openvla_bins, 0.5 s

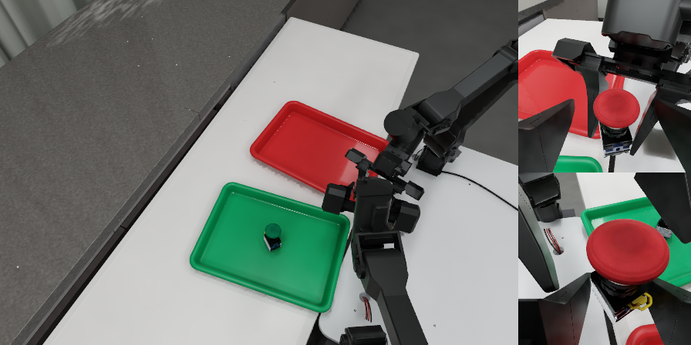R 247 66 868, -52 85 12, -77 -52 36, 39. L 244 40 827, 27 -48 83, 95 25 -17, 71. Camera 874, 0 -56 -83

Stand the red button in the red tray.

126 98 151 128 146 157 0 122 157 108 120 114 110 208
